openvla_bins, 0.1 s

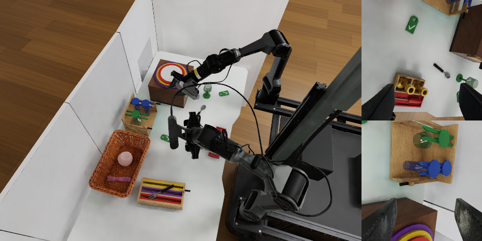R -30 -135 1103, -72 42 55, -69 -46 -55, 55. L 27 52 911, -21 0 98, -6 -100 -1, 64. Camera 1107, 0 -52 -85

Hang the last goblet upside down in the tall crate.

130 127 129 124 130 131 140 128 123 130 131 130 125 164
